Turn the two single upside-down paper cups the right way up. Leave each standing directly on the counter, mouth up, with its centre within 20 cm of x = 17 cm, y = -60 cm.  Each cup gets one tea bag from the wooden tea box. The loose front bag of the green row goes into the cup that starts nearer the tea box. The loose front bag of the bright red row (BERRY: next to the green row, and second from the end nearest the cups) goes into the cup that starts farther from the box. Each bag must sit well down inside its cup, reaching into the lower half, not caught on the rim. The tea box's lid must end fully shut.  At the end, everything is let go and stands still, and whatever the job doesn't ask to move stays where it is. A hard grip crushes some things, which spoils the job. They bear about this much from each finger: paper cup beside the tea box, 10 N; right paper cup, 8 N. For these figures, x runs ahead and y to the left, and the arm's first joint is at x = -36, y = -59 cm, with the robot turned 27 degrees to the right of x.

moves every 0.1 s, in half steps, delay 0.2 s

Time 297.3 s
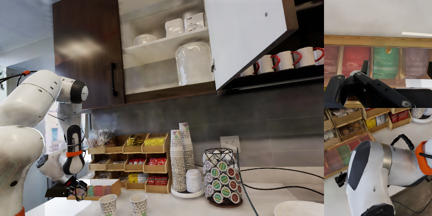C495 R364597509517571568403501524088e394456418

R506504493
R506504493
R506504493
R506504493
R504504493
R503504495
R501502496
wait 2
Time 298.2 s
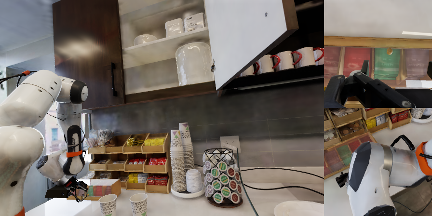C495 R364598509518571568403500525088e394456418

hold
R508520515500502500460
R513536530500502500460
R514546539499502502460
R511552544499502502460
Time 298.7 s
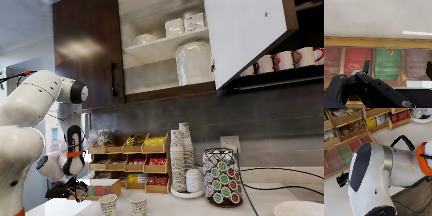C495 R365598509518571568403501525080e394457418

R507550545499500502466
R504544540499500502475
R502536538499500502485
R501528533499500502495
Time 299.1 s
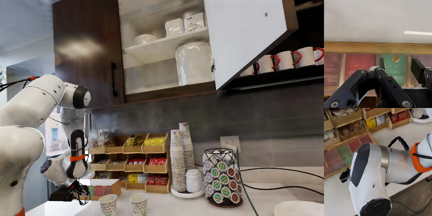C495 R367604513519571568404501526041e395462422

R500520529
R500518525
R500518525
R500518525
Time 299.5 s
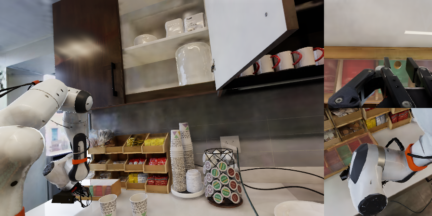C495 R368608516519571568404500527030e396466425

R500518523
R499514518
R498510514
R497506512
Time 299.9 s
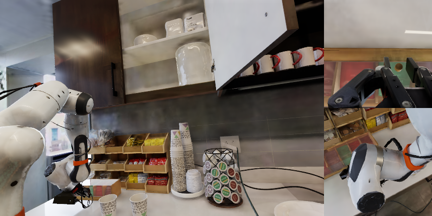C495 R369610518519570568404500528030e396469426

R497504510
R498504508
R498504506
R498504501
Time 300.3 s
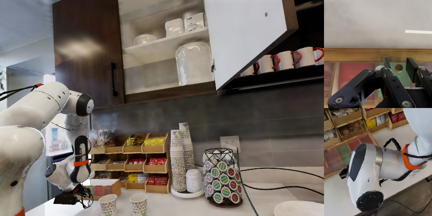C495 R369610519519570569404500527030e396469426

hold
hold
hold
R498502501498498499470
R498502501498498499470
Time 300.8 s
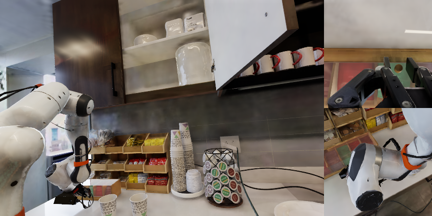C495 R368611519519570569404500527030e396470427

R500502500498498499473
R500502500498498501483
R501502498498500501488
R501502498498500501488
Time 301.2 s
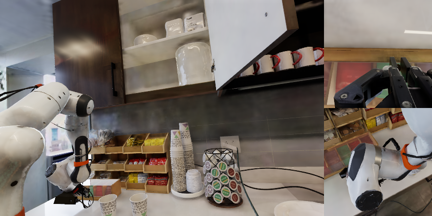C495 R368611520519570569404500527012e396470427

R501502498498500501488
hold
hold
hold
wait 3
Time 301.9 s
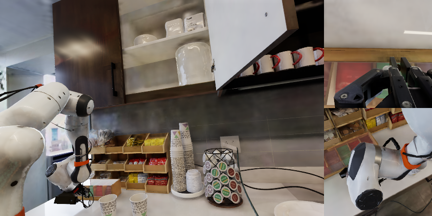C495 R368611520519571568404500526012e396470427

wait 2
R500492494
R499482487
R496464482
R494446476
R495422472
R497400472
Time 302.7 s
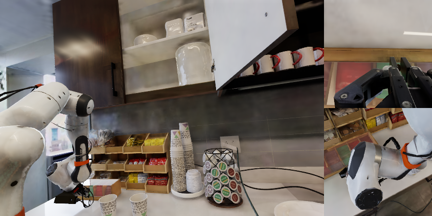C495 R368610519518571568403500526012e396469426

R501382482505500497490
R505372491507500496490
R510372501508500494490
R514376508508502494490
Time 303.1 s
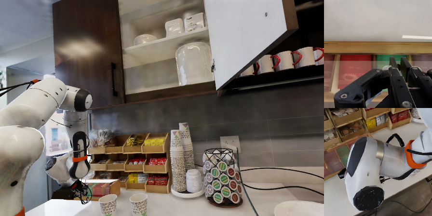C495 R366604516516574565403499526012e396464423

R515402506508502494490
R516428502508502494490
R515450498508502494490
R514462495505504495490
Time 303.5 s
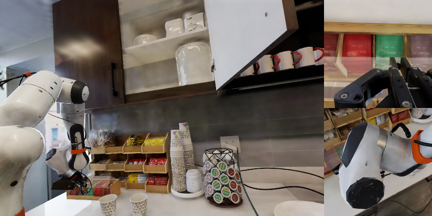C495 R366592518516573566403499525012e395457418

R514466495505504495490
R514466495505504495490
R514466495505504495490
R514466495505504495490
R514466495505504495490
R514466495505504495490
R514466495505504495490
R514466495505502495490
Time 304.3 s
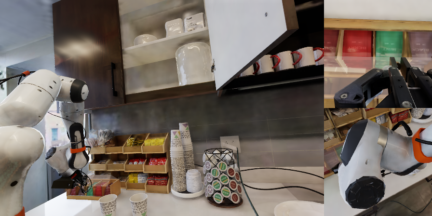C495 R366591518516573566403499525012e394456417

R513472497505502495490
R511480499505502495490
R506488502
R503494503
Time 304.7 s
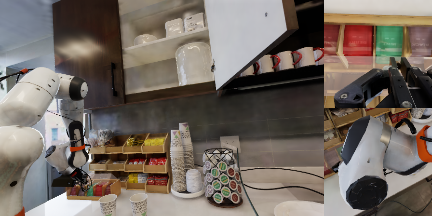C495 R367588517517572567403499526012e395454415

R503496503
R503498503
R503498503
R503498503
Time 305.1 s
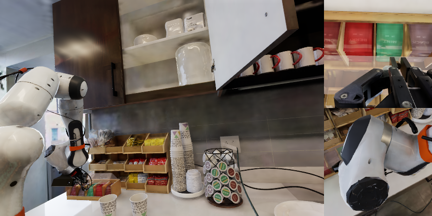C495 R367587517518572567403500526012e395453415

R503498503
R501498502
R501498502
R501498502
R501498502
R501498502
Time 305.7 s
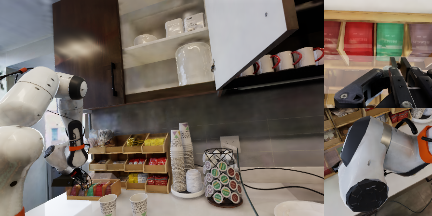C495 R367587517518571568403500526012e394453415

R501498502502500501520
R501498502502500501521
R501498502502500501520
R499504498499500502511
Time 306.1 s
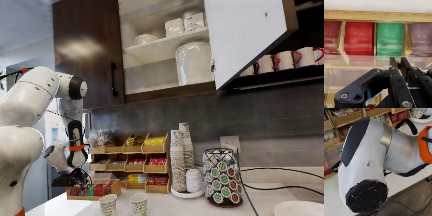C495 R368587517519571568404501526017e394453415

R496512493
R494518492
R494520490
R494520492
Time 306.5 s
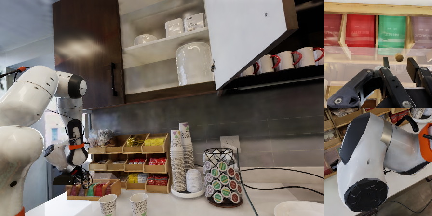C495 R369584518520569569404501527033e394452414

R494518492
R494518492
R492518492
R492518492
R488518474
R483518454
R483536454501502502500
R484554460506502502500
R489572480510500501500
R489588495515498500500
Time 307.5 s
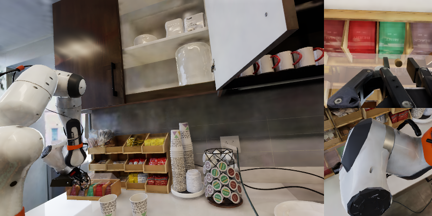C495 R368586514521569569404502528033e394451413

R488598515515496500500
R486602527516496502500
R486594538516496502500
R488584546516496502500e516590562
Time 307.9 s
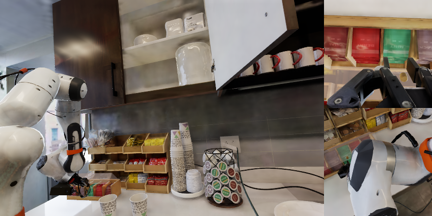C495 R370592513524562575404503528033e394455416

R488566546516496500500e517582552
R487552542519496499500
R485530531514498504500
R484514521507498506500
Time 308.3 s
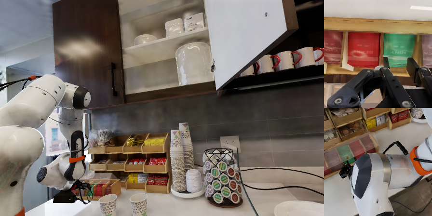C495 R371598518525553581404503528033e395462422

R484496514500496506500e524510502
R487482511498496506500e528498495
R492472508497496503500
R495464503495496503500
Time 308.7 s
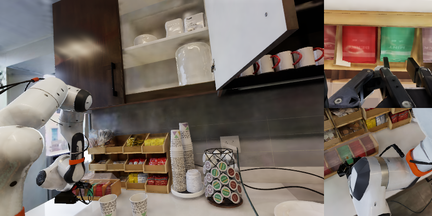C495 R370596522526548584404501529033e396464423

R495460503495496503500
R496456501493496502500
R495458503491496502500
R495460503491496502500e513472476
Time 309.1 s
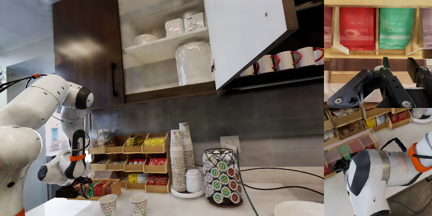C495 R370589524525547585404500529033e399461421

R496462507491496502500e514478479
R499466510491496504500
R502472515491496504500
R501472519491496504500
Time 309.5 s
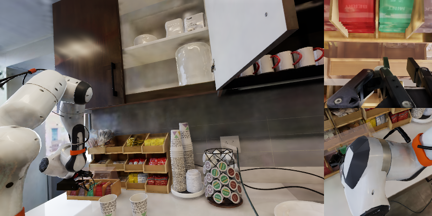C495 R371580526525547585404500528033e399456417

R499476527493498504500
R498478532493498504500
R495488528493496504500
R492498523493496504500
